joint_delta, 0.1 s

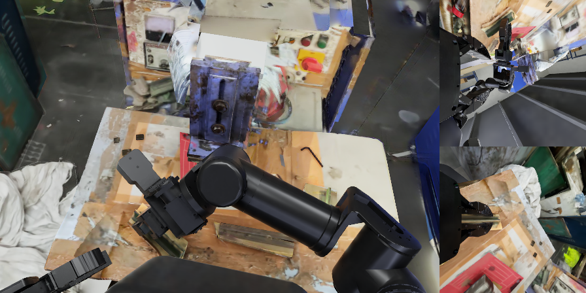R joints -65 -6 73 -89 -100 66 -47, 391 175 37, 25 40 -88, 84 -54 0, 17. L joints -33 109 -106 -146 112 -29 -52, 235 184 214, 64 -76 11, -33 -14 93, 81. Camera 3 1 855, 61 4 -79, 15 -99 6

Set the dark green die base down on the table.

R495497518501502483509483 L500500500500500500500501
